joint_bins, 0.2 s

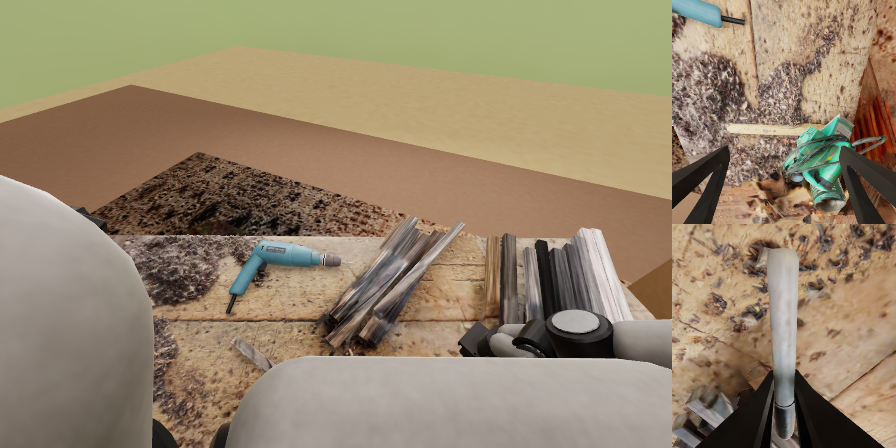R joints -48 83 -100 -131 -44 18 -45, 225 -228 90, -1 -2 -100, 79 61 -2, 15. L joints -71 115 -73 -113 1 -14 -69, 280 468 345, 0 1 -100, -100 1 0, 89. Torso joints 680. Base. Camera 64 58 665, 71 0 -70, 1 -100 0

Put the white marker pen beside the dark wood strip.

122 106 123 128 102 112 109 0 128 128 129 128 128 127 127 254 128 128 128 128
